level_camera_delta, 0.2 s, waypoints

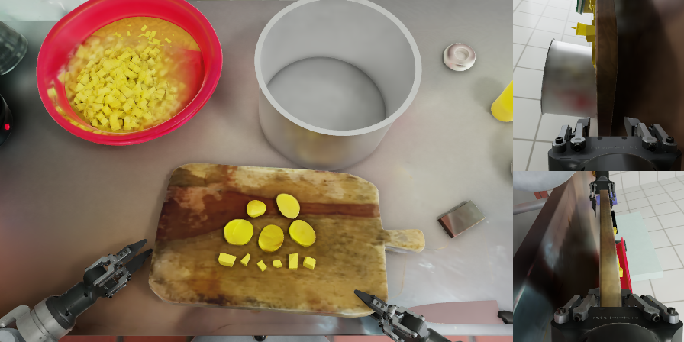R 180 797 44, -81 13 57, 0 -98 22, 24. L -226 819 137, 74 15 65, 0 98 -22, 47. Camera 873, -1 94 34, 100 1 0

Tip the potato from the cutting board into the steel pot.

R500500500500500500476 L506500506500500500499
